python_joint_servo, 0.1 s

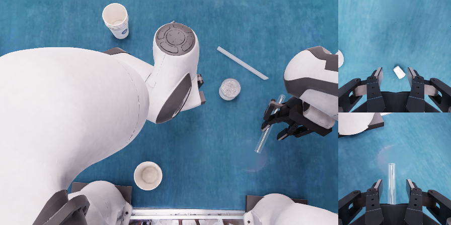R joints -19 -4 15 -163 22 131 133, 244 -221 73, -40 30 -86, 39 91 14, 42. L joints -22 0 -9 -159 -8 158 91, 326 52 75, -4 -4 -100, -34 94 -2, 45. Camera 122 57 850, 19 2 -98, 7 -100 0
right.servo_j([-0.331, -0.062, 0.262, -2.840, 0.391, 2.278, 2.321])
right.gripper.move(0.042)
left.servo_j([-0.380, 0.006, -0.163, -2.773, -0.131, 2.761, 1.587])
left.gripper.move(0.045)

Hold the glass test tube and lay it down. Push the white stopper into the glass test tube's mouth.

right.servo_j([-0.332, 0.003, 0.263, -2.833, 0.391, 2.330, 2.311])
left.servo_j([-0.337, 0.040, -0.127, -2.723, -0.281, 2.705, 1.557])
